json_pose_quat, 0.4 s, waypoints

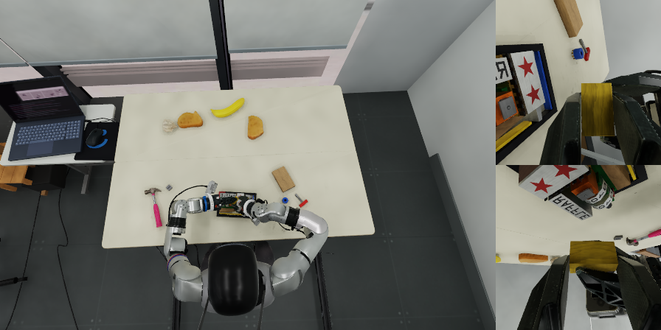R 274 -2 125, 41 56 -72, -73 67 11, 35. L 287 9 117, 16 -93 -33, -19 -36 91, 22. Camera 68 -35 1104, 35 -2 -94, -7 -100 0
{"right": {"position": [0.274, -0.002, 0.125], "rotation": [0.320, -0.354, 0.857, 0.193], "gripper": 0.035}, "left": {"position": [0.287, 0.009, 0.117], "rotation": [0.566, 0.815, -0.033, 0.124], "gripper": 0.022}}

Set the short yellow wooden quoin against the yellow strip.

{"right": {"position": [0.275, -0.002, 0.126], "rotation": [0.320, -0.355, 0.857, 0.192], "gripper": 0.024}, "left": {"position": [0.288, 0.009, 0.118], "rotation": [0.567, 0.814, -0.032, 0.125], "gripper": 0.012}}
